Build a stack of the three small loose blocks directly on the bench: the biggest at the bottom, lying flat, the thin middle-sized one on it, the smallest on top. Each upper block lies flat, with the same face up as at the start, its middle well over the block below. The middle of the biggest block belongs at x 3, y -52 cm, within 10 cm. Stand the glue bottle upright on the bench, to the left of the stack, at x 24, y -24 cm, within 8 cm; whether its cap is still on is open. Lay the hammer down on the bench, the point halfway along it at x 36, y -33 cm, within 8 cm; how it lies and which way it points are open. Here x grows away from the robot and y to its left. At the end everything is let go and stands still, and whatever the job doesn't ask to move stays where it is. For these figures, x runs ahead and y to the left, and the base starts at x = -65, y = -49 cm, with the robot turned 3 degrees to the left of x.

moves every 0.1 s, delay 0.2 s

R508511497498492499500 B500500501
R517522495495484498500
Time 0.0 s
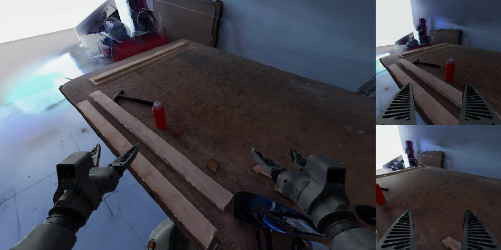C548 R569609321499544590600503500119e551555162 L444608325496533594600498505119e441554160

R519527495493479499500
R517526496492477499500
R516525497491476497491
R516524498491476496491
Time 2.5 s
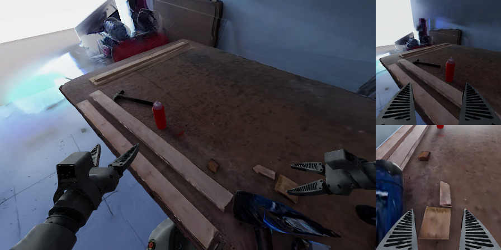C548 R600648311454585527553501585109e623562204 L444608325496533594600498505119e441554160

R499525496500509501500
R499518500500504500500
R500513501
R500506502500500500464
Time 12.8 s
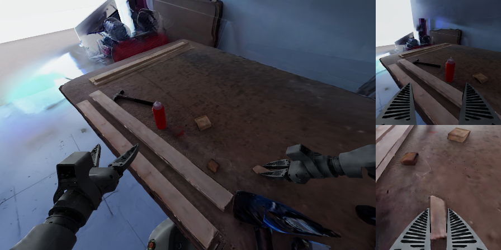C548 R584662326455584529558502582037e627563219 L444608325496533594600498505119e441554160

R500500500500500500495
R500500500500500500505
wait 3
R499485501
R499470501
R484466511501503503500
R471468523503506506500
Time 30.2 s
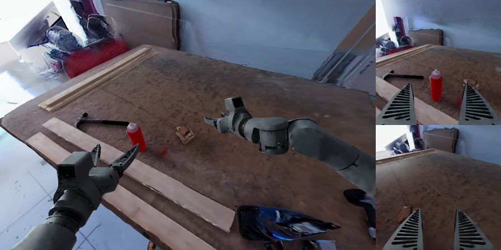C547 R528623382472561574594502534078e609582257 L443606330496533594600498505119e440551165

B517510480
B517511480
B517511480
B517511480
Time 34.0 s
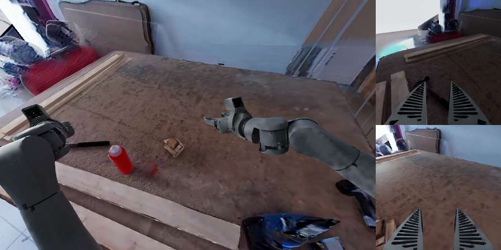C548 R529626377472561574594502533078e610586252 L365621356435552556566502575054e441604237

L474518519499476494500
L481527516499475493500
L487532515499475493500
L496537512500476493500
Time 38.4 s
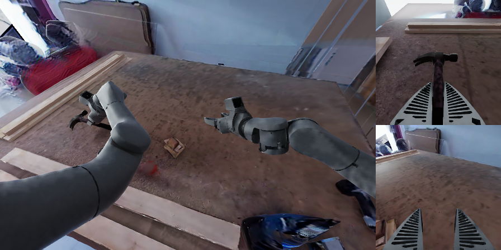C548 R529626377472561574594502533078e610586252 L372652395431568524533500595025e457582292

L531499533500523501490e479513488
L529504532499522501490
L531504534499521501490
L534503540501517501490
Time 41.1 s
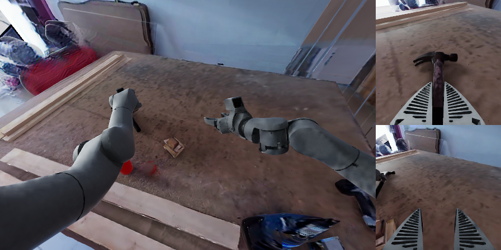C548 R529626377472561574594502533078e610586252 L406664427455568557579500562025e443580294

L499500501500500501533
L499500501500500501533
L499499500499500501529
L500503497499500500507
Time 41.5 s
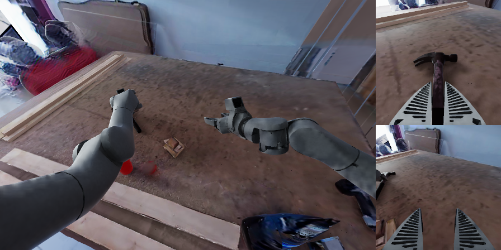C548 R529626377472561574594502533078e610586252 L406664428455568558579500562039e443580294

L501503498
L501503498
L501502499
hold
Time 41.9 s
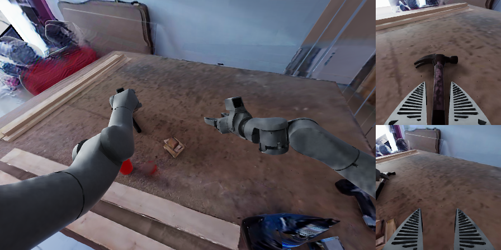C548 R529626377472561574594502533078e610586252 L405664428454568558579500562056e443580295

hold
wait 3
L500485499
L501471498
L505460483501504502500
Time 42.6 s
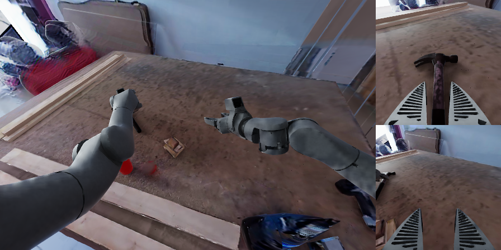C548 R529626377472561574594502533078e610586252 L405663428455568557579500562056e443581294

L508456468502507503500
L512464448504511503540
L514471437505513503540e490545427
L512478428505514503540e477539419
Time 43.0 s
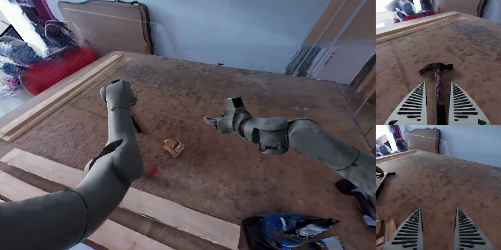C548 R529626377472561574594502533078e610586252 L408646421458565563583500555065e448589284

L508480428505514504528
L510480431505514504517
L514478433505514503506
L515477433504512502500
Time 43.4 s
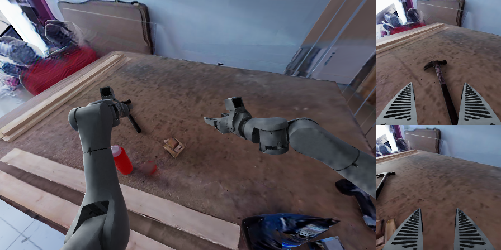C548 R529626377472561574594502533078e610586252 L415633396470557576593499538116e442602254

L514476433504511502500
L516477434503509502500
L517478434503508501500
L519481434502506500500
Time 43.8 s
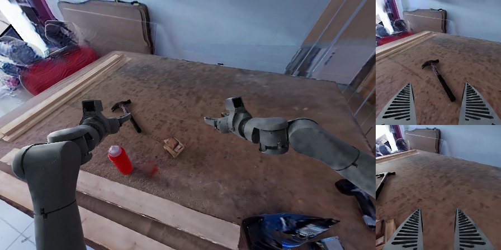C548 R529626377472561574594502533078e610586252 L421622370482550584598499522119e434602224

L518485432501505500500
L518491434501503500500e510446409
L517497435e512427408
L514503444
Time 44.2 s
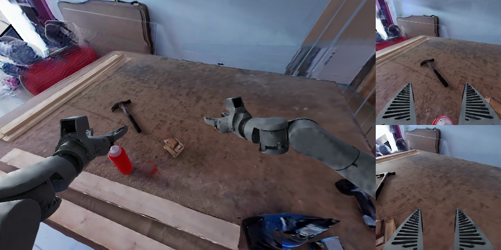C548 R529626377472561574594502533078e610586252 L427613345488546588599500514119e435591193

L510505454498501499500
L503504474
L500503490
hold
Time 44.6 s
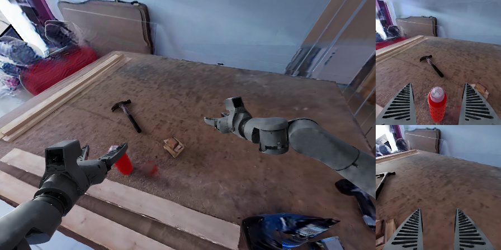C548 R529626377472561574594502533078e610586252 L432613326490547588599499512119e439567167

L500498500
L500498500
L500498501
hold
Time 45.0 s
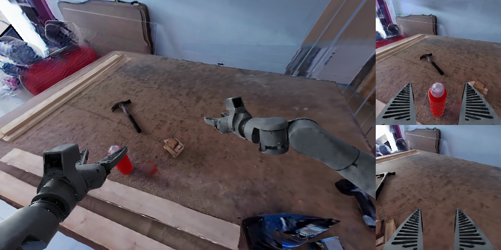C548 R529626377472561574594502533078e610586252 L432614324490547587599499512119e439563165

hold
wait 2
L499512501
L499525503
L498540506
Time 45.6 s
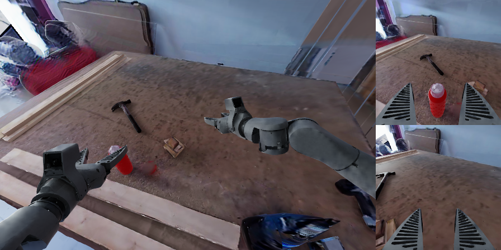C548 R529626377472561574594502533078e610586252 L433614325490547588599499512119e439564165

L498547508
L498548512
L498545516
L498534518
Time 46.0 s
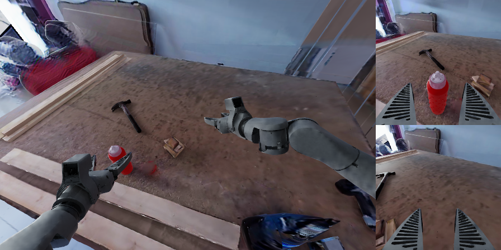C548 R529626377472561574594502533078e610586252 L432630327490547587599499512119e438568168

L498525518
L498517517
L498513515
L499507509500500501460
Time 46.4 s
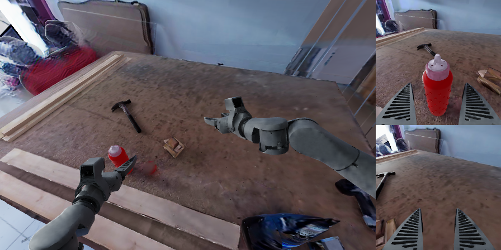C548 R529626377472561574594502533078e610586252 L431643333490547587599499512119e436576174

L499502503500500501460
L500501500500500500463
L499501499500500500488
L499501499500500500492
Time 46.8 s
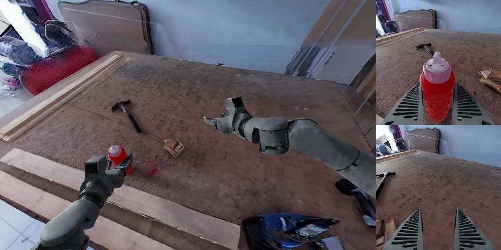C548 R529626377472561574594502533078e610586252 L431645336489547588599500512074e436580178

L500501499500500500494
L500501499500500500494
L500501500500500500494
L500501500500500500504
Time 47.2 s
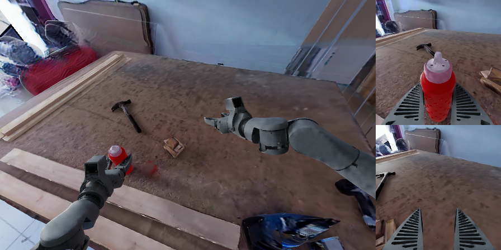C548 R529626377472561574594502533078e610586252 L431645336489547588599500512070e436580178

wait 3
L498488502
L497475505
L489471523500499499500
L481475539501498499500
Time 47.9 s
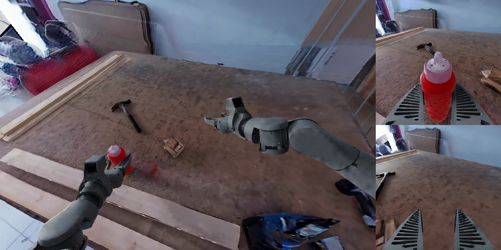C548 R529626377472561574594502533078e610586252 L430644336489548587599500512070e435581179

L476481551502497500500
L475487555502496500500
L472491556502496500500
L472491556502495499500
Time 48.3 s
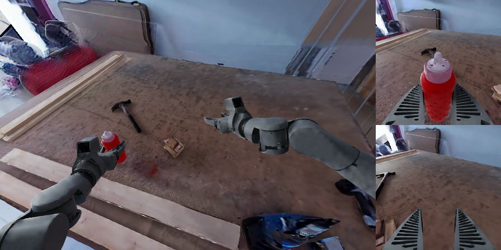C548 R529626377472561574594502533078e610586252 L421638350486549586599500516070e433590192

L472492556502495499500
L473492556502496499500
L475495550502497500500
L477497545
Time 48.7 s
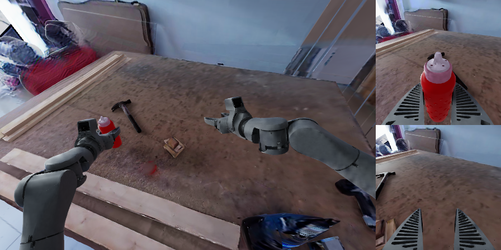C548 R529626377472561574594502533078e610586252 L410638370480549585597500523070e429600214

L483502534
L487504526
L494508514
L498509507
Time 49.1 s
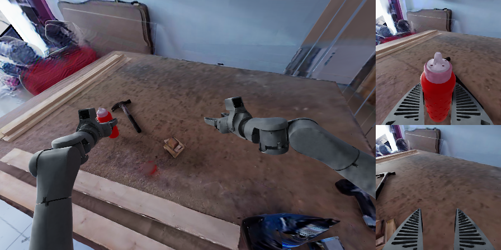C548 R529626377472561574594502533078e610586252 L401640385478548585597500525070e425601229

L501506503
L501503502
hold
L501498501
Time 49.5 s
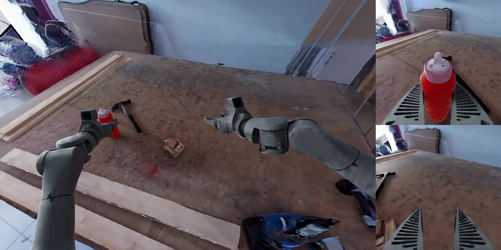C548 R529626377472561574594502533078e610586252 L400644387478548585597500525070e425601231

L501497501
L501497502
L501496502
L501496502
L501497501
L501498501
hold
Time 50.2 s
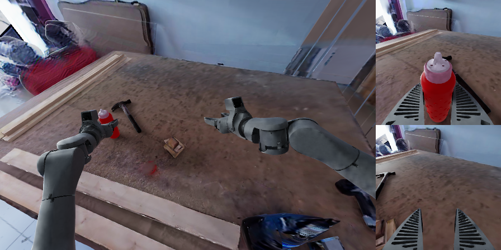C548 R529626377472561574594502533078e610586252 L400645388478548585597500525070e425601231

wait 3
L500502500
L500504500
L500505500
L500504499
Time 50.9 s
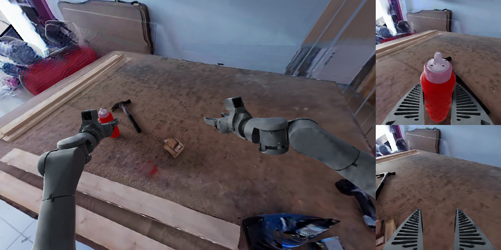C548 R529626377472561574594502533078e610586252 L400644388478547586597500525070e425601231

L500502499500500500540
L500502499500500500540
L500503499499500500529
L500503499499500500509
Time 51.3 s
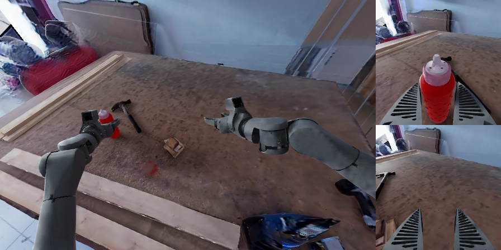C548 R529626377472561574594502533078e610586252 L400645388478547586597500525094e425601231

L500502499
hold
hold
hold
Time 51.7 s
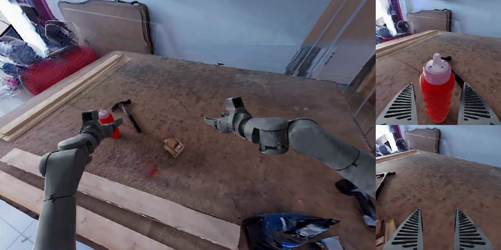C548 R529626377472561574594502533078e610586252 L400645388478547586597500525112e425601230

L502495490
L504489480
L506483467
L509480460
L511480457
L511480457
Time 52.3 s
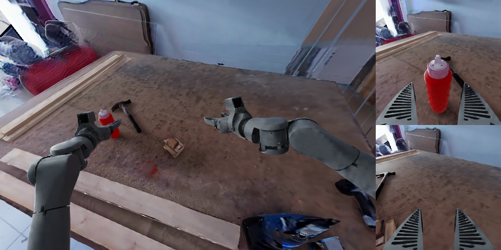C548 R529626377472561574594502533078e610586252 L402639379478547586597501525112e426601223

L509483463
L507487469
L505494483
L503499494
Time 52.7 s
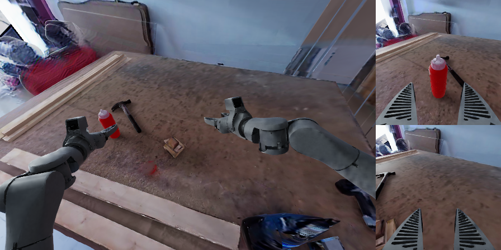C548 R529626377472561574594502533078e610586252 L405631364478547586597501525112e429598210

L502500499
L502499500
L502499500
L502499500
hold
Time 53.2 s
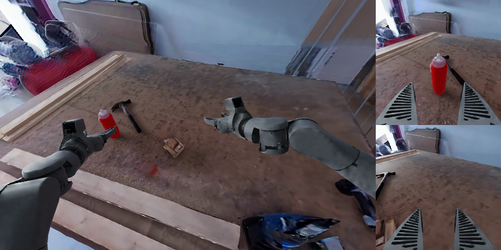C548 R529626377472561574594502533078e610586252 L406631361478547585597501525112e430597206

hold
hold
hold
hold
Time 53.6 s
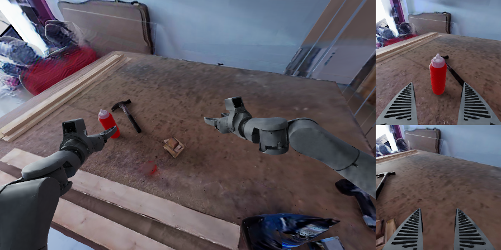C548 R529626377472561574594502533078e610586252 L406630361478547585597500525112e430597206

hold
hold
hold
hold
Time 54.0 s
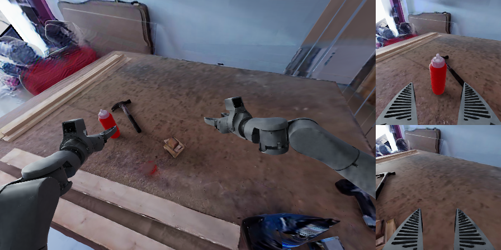C548 R529626377472561574594502533078e610586252 L406630361478547585597500525112e430597206

hold
hold
hold
hold
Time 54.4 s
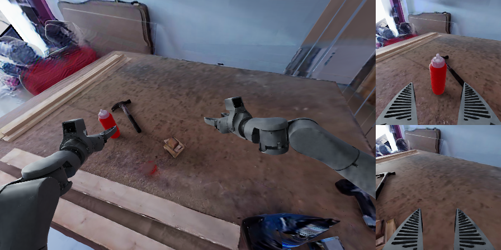C548 R529626377472561574594502533078e610586252 L406630361478547585597500525112e430597206

done
